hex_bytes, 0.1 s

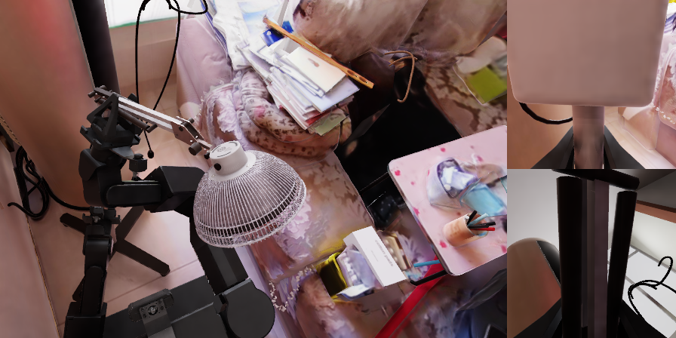R -133 585 441, 29 -83 48, 64 54 55, 39. L -234 1066 449, -4 -9 100, 100 6 5, 22. Camera 1596, 18 86 47, 98 -21 0

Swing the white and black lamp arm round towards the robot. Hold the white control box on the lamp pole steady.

80C7EC7F57EE83379AB54800800800800800800DF7
